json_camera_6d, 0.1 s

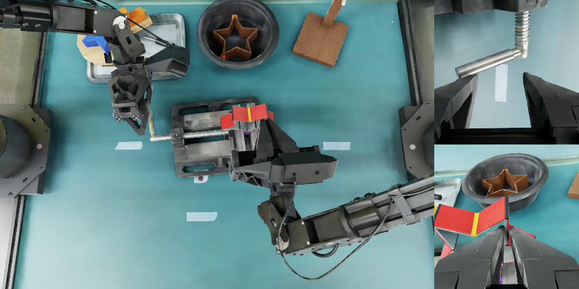R 86 -38 562, -11 -88 46, 99 -5 14, 3. L -154 -44 654, 7 72 69, 5 69 -73, 41. Camera 674, -2 -23 -97
{"right": {"position": [0.086, -0.038, 0.562], "rotation": [0.104, -0.468, -0.878, 0.988, -0.052, 0.144], "gripper": 0.003}, "left": {"position": [-0.154, -0.044, 0.654], "rotation": [0.996, -0.085, -0.011, 0.051, 0.687, -0.725], "gripper": 0.041}}

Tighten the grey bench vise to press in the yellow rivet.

{"right": {"position": [0.086, -0.038, 0.562], "rotation": [0.104, -0.469, -0.877, 0.988, -0.053, 0.145], "gripper": 0.000}, "left": {"position": [-0.151, -0.064, 0.672], "rotation": [0.995, -0.100, 0.005, 0.063, 0.584, -0.810], "gripper": 0.040}}
